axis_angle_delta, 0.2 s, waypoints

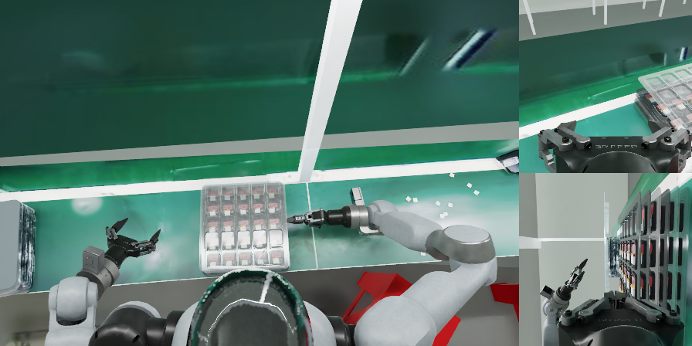R 349 -76 108, -9 100 -1, 0 -2 -100, 2. L 298 333 195, 77 -24 -59, -28 -96 2, 102. Camera 10 -12 1287, 39 2 -92, 4 -100 -1

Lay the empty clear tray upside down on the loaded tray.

right position: -0.5 -0.5 3.2; rotation: -0.39 0.02 -0.92 3.8; gripper: 0.0
